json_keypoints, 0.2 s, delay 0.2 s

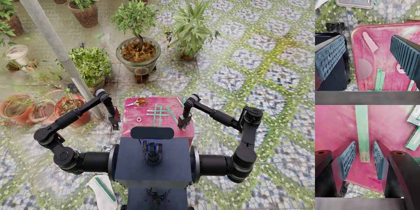R 423 -204 19, 1 0 -100, 49 -87 0, 27. L 370 307 144, 0 1 -100, 100 1 0, 64. Camera -198 -40 1317, 54 4 -84, 3 -100 -2
{"right": {"points": [422.5, -203.8, 138.6, 411.8, -183.7, 18.5, 434.7, -224.4, 18.7]}, "left": {"points": [369.9, 306.0, 264.2, 411.6, 307.0, 144.1, 327.7, 306.4, 144.3]}}

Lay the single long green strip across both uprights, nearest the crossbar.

{"right": {"points": [421.9, -202.7, 135.0, 410.8, -182.3, 14.8, 434.2, -224.6, 15.2]}, "left": {"points": [370.2, 305.9, 264.2, 412.7, 307.1, 144.0, 326.7, 306.2, 144.3]}}
